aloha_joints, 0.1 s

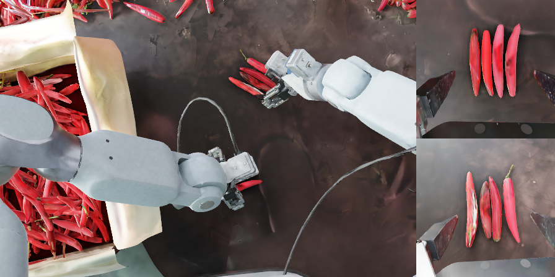R joints -18 47 -65 66 53 -11 -14, 480 -194 39, 31 40 -86, 79 -61 1, 97. L joints 3 -82 100 -86 -87 28 -26, 253 -86 40, 8 -25 -96, -95 -30 0, 97. Camera 167 -20 1242, 15 -2 -99, -11 -99 0
[0.048, -1.426, 1.743, -1.500, -1.518, 0.496, -0.462, 0.96, -0.310, 0.821, -1.132, 1.146, 0.916, -0.197, -0.238, 0.96]

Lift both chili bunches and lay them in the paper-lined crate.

[0.085, -1.463, 1.750, -1.422, -1.510, 0.487, -0.443, 0.86, -0.322, 0.893, -1.134, 1.046, 0.916, -0.180, -0.260, 0.91]
